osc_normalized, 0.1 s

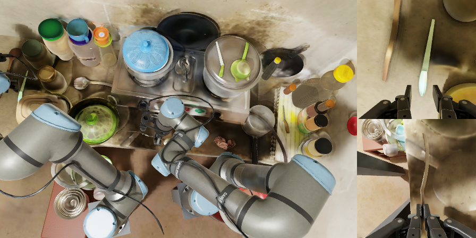R 299 -63 90, -9 20 -98, 92 -37 -16, 7. L 635 535 77, 0 -1 -100, -12 -99 1, 38. Camera 76 9 1203, 25 -16 -96, -21 -97 11

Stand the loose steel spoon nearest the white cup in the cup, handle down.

[-0.013, -0.014, 0.037, -0.005, 0.057, -0.216, 0.99, 0.000, 0.000, 0.000, 0.000, 0.000, 0.000, 0.14]
